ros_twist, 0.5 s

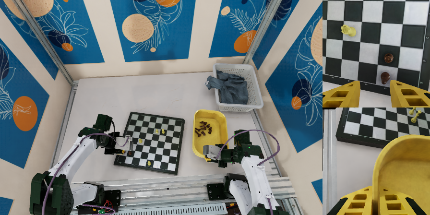R 142 -209 103, 26 70 -67, 96 -15 21, 5. L 219 193 91, 14 -39 -91, -97 12 -20, 30. Camera -138 4 954, 55 -1 -83, -5 -100 -2

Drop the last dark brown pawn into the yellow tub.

right_twist: {linear: {x: 0.000, y: 0.000, z: 0.000}, angular: {x: 0.00, y: 0.00, z: 0.00}}
right_gripper: {position: 0.000}
left_twist: {linear: {x: -0.004, y: 0.002, z: -0.070}, angular: {x: 0.07, y: 0.31, z: 0.00}}
left_gripper: {position: 0.021}
